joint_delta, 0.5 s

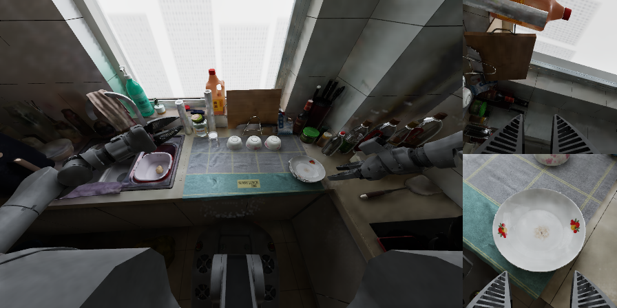R joints -94 -60 47 -119 14 -55 67, 376 -448 130, 34 27 -90, 62 -78 0, 74. L joints 77 56 -19 -91 -161 60 2, 491 245 319, 65 -76 5, 17 21 96, 33. Base. Head 0 50. Camera 50 25 650, 64 0 -77, 1 -100 0

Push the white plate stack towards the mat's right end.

R481488469528539537433460 L500500500500500500500501 B500500500
